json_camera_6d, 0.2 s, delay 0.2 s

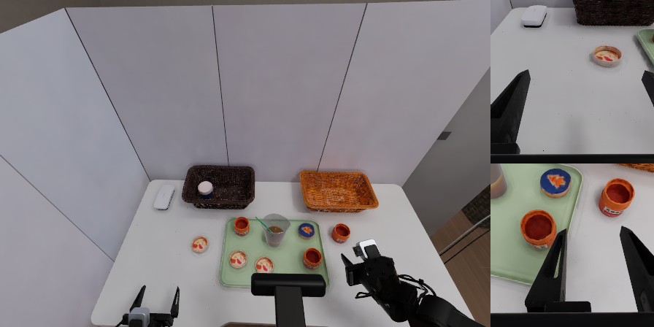R 313 270 682, -9 -21 97, 97 -22 5, 45. L -249 373 680, 4 -64 77, 100 0 -5, 97. Camera 858, -2 -70 -71
{"right": {"position": [0.313, 0.270, 0.682], "rotation": [-0.208, -0.952, -0.226, 0.974, -0.224, 0.047], "gripper": 0.045}, "left": {"position": [-0.249, 0.373, 0.680], "rotation": [-0.029, -0.766, -0.642, 0.999, 0.001, -0.046], "gripper": 0.097}}

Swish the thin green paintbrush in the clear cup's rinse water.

{"right": {"position": [0.250, 0.254, 0.699], "rotation": [-0.343, -0.898, -0.274, 0.921, -0.380, 0.091], "gripper": 0.044}, "left": {"position": [-0.249, 0.373, 0.680], "rotation": [-0.029, -0.766, -0.642, 0.999, 0.001, -0.046], "gripper": 0.097}}
